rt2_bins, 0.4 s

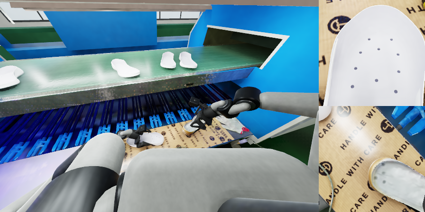R 358 -138 -175, 24 41 -88, 87 -49 1, 89. L 333 129 -353, 4 -84 -53, -100 -5 1, 89. Base. Camera 63 61 240, 69 0 -72, 0 -100 0

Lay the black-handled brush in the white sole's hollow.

0 127 133 124 125 125 135 123 131 148 158 129 124 130 0 128 128 128
